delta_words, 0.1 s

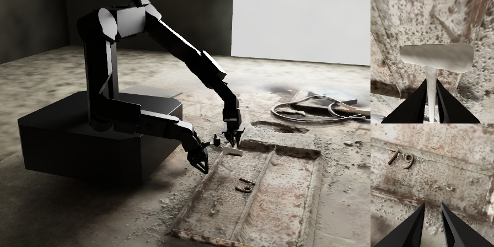R 79 732 1487, 45 89 -4, -8 0 -100, 32. L 240 798 1874, 16 99 2, -94 15 32, 18. Camera 879, 0 34 94, 100 0 0

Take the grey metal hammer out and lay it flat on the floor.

R right 0 open 1 L left 39 up 22 near 28 tipnear 3 tipleft 2 close 18
